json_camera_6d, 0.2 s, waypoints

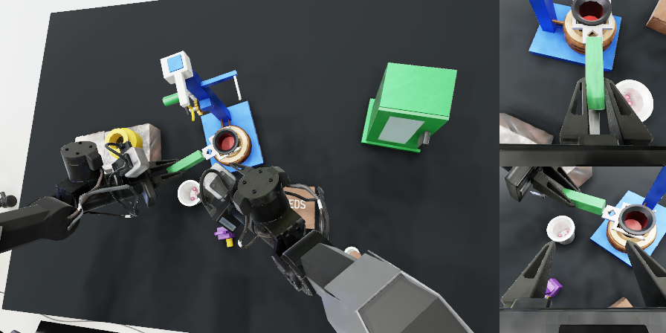R -55 32 615, -58 -35 74, 62 -78 11, 76. L -152 3 693, 84 -28 46, 44 86 -28, 18. Camera 703, -23 -18 -96
{"right": {"position": [-0.055, 0.032, 0.615], "rotation": [-0.537, -0.519, -0.665, 0.615, -0.780, 0.112], "gripper": 0.076}, "left": {"position": [-0.152, 0.003, 0.693], "rotation": [0.314, -0.433, -0.845, 0.436, 0.856, -0.276], "gripper": 0.018}}

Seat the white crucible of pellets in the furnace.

{"right": {"position": [-0.078, 0.048, 0.643], "rotation": [-0.602, -0.469, -0.646, 0.549, -0.831, 0.092], "gripper": 0.078}, "left": {"position": [-0.157, -0.001, 0.675], "rotation": [0.297, -0.413, -0.861, 0.438, 0.860, -0.261], "gripper": 0.000}}
